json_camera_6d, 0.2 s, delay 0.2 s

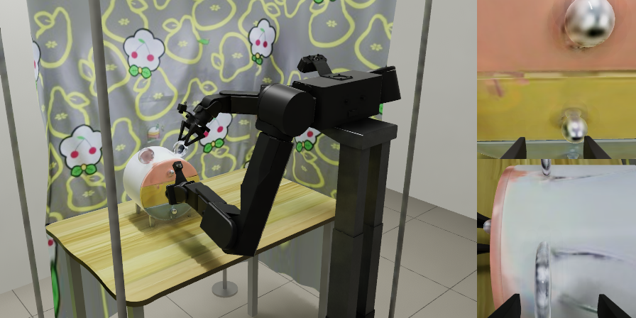R -198 -65 1913, -60 80 -8, -53 -31 79, 47. L -232 119 1834, -51 7 86, 84 -17 52, 34. Camera 878, 0 -94 -34
{"right": {"position": [-0.198, -0.065, 1.913], "rotation": [-0.608, -0.518, -0.602, -0.525, -0.307, 0.794], "gripper": 0.047}, "left": {"position": [-0.232, 0.119, 1.834], "rotation": [-0.182, -0.983, -0.027, 0.838, -0.169, 0.518], "gripper": 0.034}}

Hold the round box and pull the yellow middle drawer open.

{"right": {"position": [-0.209, -0.038, 1.905], "rotation": [-0.619, -0.502, -0.604, -0.534, -0.295, 0.792], "gripper": 0.050}, "left": {"position": [-0.236, 0.120, 1.855], "rotation": [-0.186, -0.982, -0.028, 0.847, -0.175, 0.501], "gripper": 0.034}}
